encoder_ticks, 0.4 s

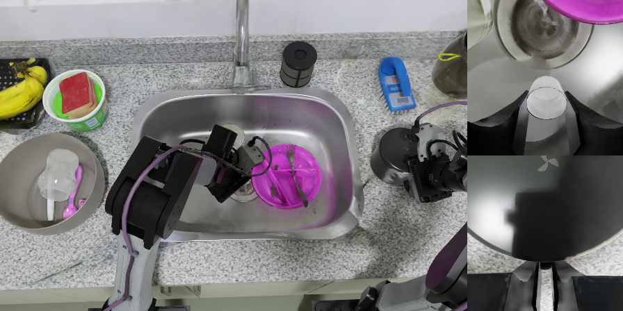R joints -35 93 55 -37 -18 -48, 263 -380 202, 37 12 -92, 27 -96 -2, 8. L joints -25 125 59 -4 12 30, 334 52 59, 21 -33 -92, -85 -53 0, 39. Camera -4 37 1024, 41 -1 -91, -3 -100 0
1650,3106,2670,1624,1841,1502,8,1763,3475,2717,2006,2187,2394,39

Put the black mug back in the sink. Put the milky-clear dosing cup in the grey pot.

1736,2997,2719,1501,1850,1560,0,1848,3251,2709,1776,2189,2359,0
